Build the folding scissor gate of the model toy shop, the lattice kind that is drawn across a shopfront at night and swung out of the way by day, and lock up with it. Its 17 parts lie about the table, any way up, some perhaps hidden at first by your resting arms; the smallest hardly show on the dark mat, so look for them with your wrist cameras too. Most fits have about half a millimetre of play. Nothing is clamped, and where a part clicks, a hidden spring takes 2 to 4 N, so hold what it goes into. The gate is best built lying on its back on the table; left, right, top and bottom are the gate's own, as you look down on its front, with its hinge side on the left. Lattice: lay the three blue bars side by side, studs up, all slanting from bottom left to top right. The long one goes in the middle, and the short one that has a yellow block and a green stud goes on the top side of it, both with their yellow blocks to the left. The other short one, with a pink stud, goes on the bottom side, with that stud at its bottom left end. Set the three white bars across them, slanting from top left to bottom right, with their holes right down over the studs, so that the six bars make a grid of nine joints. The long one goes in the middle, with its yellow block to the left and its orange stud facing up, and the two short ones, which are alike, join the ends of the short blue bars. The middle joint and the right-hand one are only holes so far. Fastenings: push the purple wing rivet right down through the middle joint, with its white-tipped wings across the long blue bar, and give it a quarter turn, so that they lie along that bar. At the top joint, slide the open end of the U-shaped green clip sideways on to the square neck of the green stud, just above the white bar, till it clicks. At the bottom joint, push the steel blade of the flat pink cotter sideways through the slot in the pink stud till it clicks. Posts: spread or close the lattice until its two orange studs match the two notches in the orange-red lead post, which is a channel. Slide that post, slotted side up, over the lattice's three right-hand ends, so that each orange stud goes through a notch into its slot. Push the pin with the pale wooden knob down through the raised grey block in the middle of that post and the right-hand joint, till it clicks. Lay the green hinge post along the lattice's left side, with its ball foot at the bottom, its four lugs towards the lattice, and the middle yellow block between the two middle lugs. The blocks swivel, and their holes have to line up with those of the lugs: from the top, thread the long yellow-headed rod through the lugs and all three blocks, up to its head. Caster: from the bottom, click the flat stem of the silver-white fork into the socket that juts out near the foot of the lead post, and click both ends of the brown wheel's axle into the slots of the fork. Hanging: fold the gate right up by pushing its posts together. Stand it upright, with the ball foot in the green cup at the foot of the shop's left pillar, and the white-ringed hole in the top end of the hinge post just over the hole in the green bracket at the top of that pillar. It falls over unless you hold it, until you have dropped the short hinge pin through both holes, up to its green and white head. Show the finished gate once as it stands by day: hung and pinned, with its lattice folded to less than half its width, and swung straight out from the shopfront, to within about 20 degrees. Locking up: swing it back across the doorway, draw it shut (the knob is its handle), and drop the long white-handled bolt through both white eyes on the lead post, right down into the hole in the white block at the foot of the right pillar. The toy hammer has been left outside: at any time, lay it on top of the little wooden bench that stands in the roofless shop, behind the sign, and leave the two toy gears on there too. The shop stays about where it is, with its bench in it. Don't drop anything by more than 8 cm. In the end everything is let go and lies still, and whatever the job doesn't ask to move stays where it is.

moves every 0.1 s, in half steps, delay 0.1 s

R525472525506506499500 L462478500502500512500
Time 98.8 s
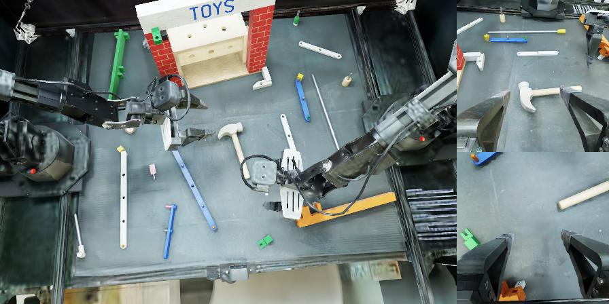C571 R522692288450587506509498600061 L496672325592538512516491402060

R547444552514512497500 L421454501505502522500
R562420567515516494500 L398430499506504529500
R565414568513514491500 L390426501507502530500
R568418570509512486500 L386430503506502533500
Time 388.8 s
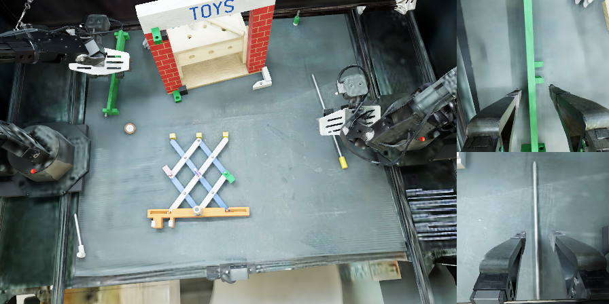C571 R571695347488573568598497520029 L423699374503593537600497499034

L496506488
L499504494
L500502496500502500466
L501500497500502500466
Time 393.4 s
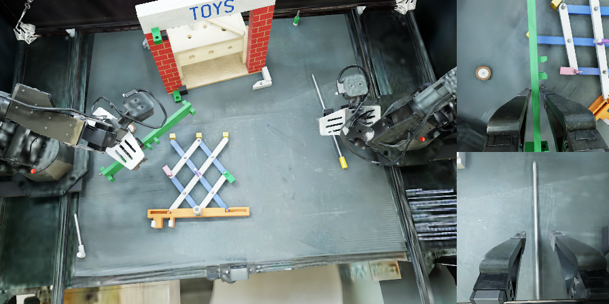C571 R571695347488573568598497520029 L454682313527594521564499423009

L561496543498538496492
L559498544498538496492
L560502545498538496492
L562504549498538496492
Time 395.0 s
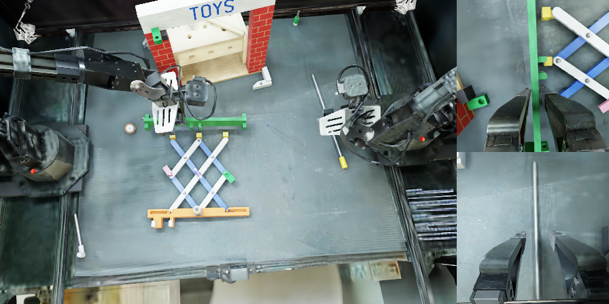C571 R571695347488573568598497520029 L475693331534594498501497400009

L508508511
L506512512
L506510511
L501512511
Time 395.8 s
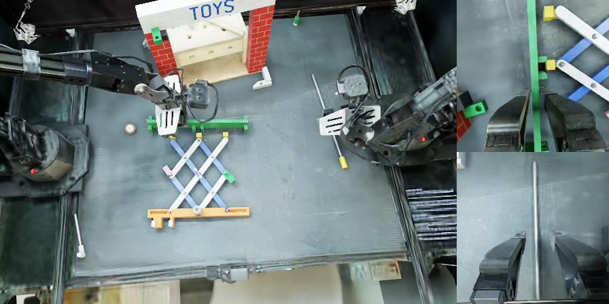C571 R571695347488573568598497520029 L476696332535594498501498400009

L500502509
L500500509
L500500504
hold
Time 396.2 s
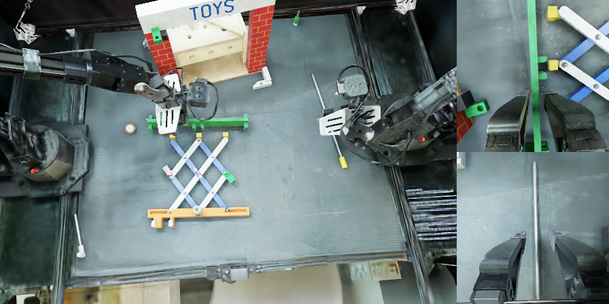C571 R571695347488573568598497520029 L476696333535594499502498400009

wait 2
L502504499
L503510496
L503516494
L503516492500498500492
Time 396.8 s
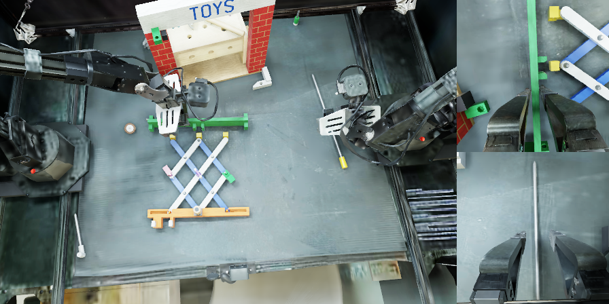C571 R571695347488573568598497520029 L476697333536593499503498400009

L503510492
L501506493
L501502493
L500502491
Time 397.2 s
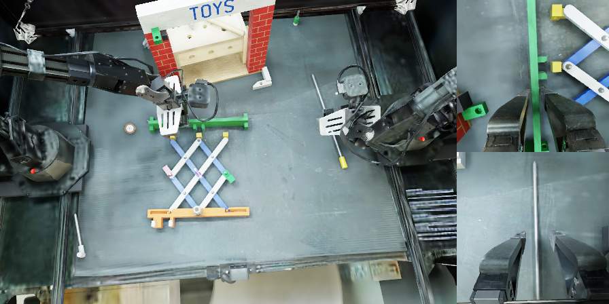C571 R571695347488573568598497520029 L477698333536593499504498400009

L501502493
L501502493
L501502493
hold
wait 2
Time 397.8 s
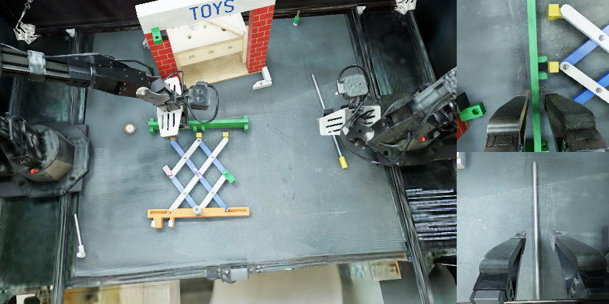C571 R571695347488573568598497520029 L477699332535594499504498400009

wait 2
L500504500
L497510499
L498510501
L498504501
L497504499
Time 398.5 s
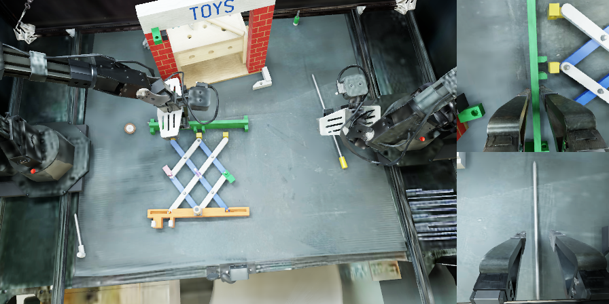C571 R571695347488573568598497520029 L477700332536593499504498400009

hold
L499502494
L498502488
L499502489
L499500485
L500498482
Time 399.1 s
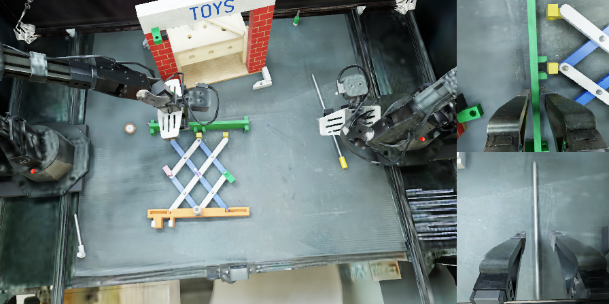C571 R571695347488573568598497520029 L477700332536593500504498400009

L498498479
L497498477
L497498481
L498496488
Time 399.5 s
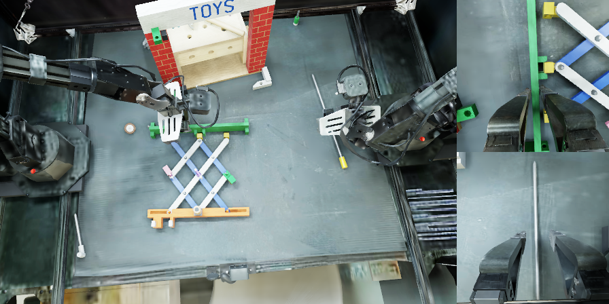C571 R571695347488573568598497520029 L477700329536593500504498400009

L499496489
L499496494
L499496494
L497496495
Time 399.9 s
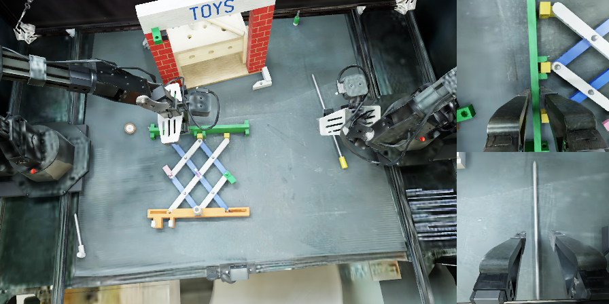C571 R571695347488573568598497520029 L477700329536593499504498400009

L497498495
hold
hold
hold
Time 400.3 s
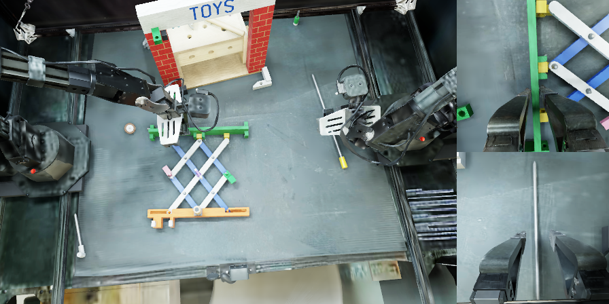C571 R571695347488573568598497520029 L477700328535594499503498400009

hold
hold
L501500502
L499502503
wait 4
R498512501500502500500
R496524502
R495524503
R496522502
R500518504
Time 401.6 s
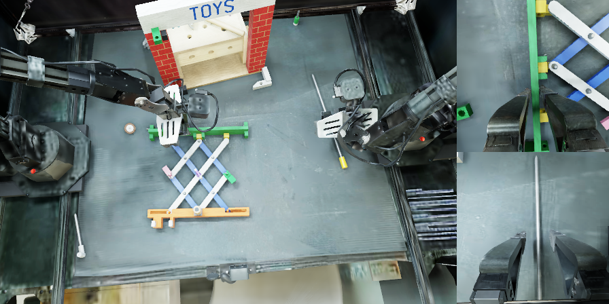C571 R570698346488573568598497521029 L477700328536593499503498400009

R500518504
R503518505
R503518505
R502518504
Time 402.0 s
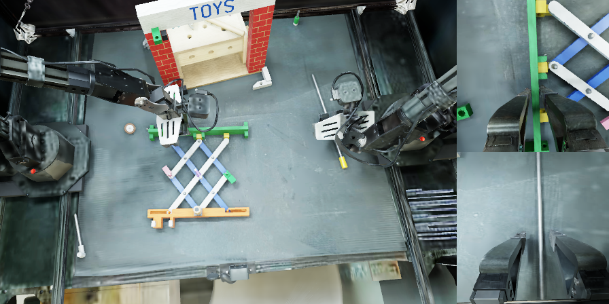C571 R570702346488573568598497521029 L477700328536593499503498400009

R503512505
R503506505
R503502505
R505502504
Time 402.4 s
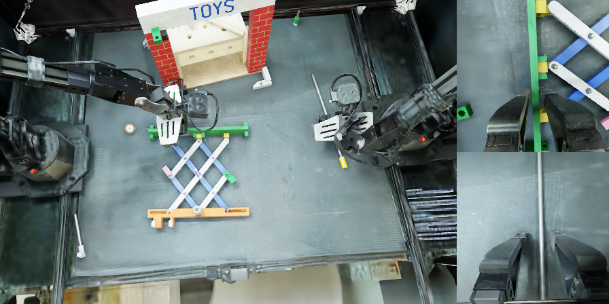C571 R570703346487572568598497521029 L477700328536593499503498400009

R505502504
R505502504
R505502504
R505502504500504500471
R505502504500504500471
R504502503500504500484
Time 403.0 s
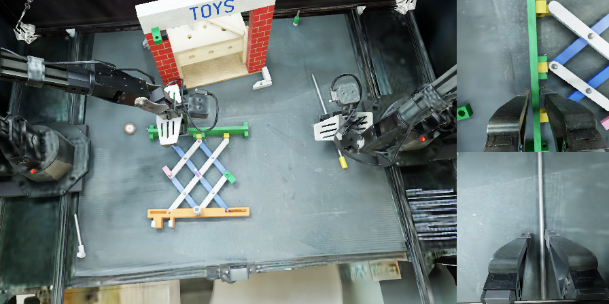C571 R569703347487572568598498521005 L477700328536593499503498400009

R505502502
R504502503
R504502503
R505502502
R505502502
R504502503
R504502503
R504502503
R504502503
R504502503
R504502503
R504502503
R505502502
R504502503
R504502503
R504502503
R504478503
R505454502
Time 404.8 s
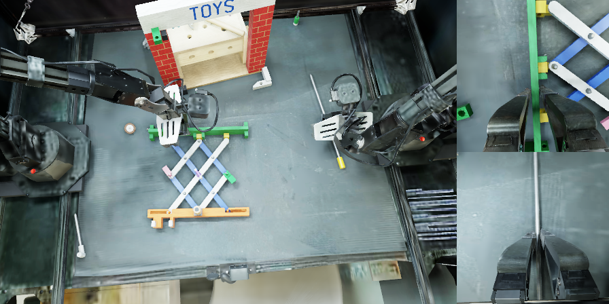C571 R570702347488573568598497519005 L477700328536593499503498400009

R474426484491500491496
R442408463484500486496
R419398450474498484496
R415394445469494484496
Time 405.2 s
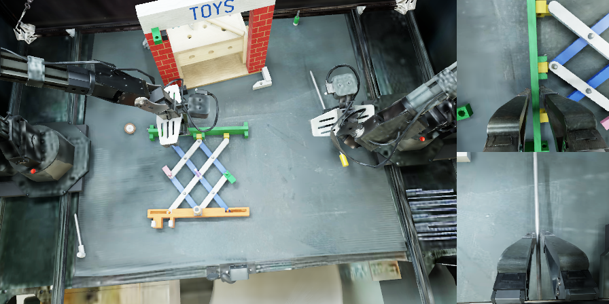C571 R564690343496578562597488522005 L477700328536593499503498400009

R419406448464486487496
R424416449461482491496
R445444463461476498496
R466468477462474504496
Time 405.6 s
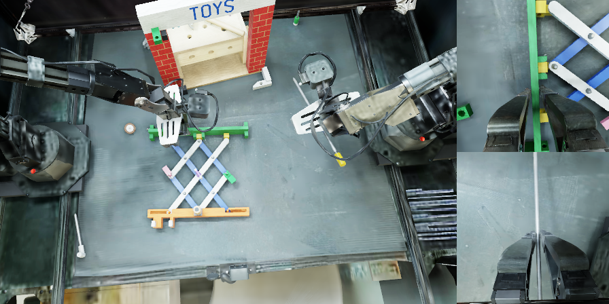C571 R554678335500590544592483535005 L477700328536593499503498400009

R476482485464472512496
R480486488465470516496
R485492490469466518496
R487496493473466521496
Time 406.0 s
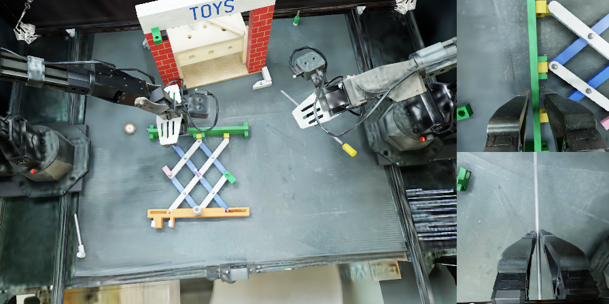C571 R552678333489597523584497554005 L477700328536593499503498400009

R487496493475464525496
R487496493478464527496
R487498493484464531496
R489500492488466533496
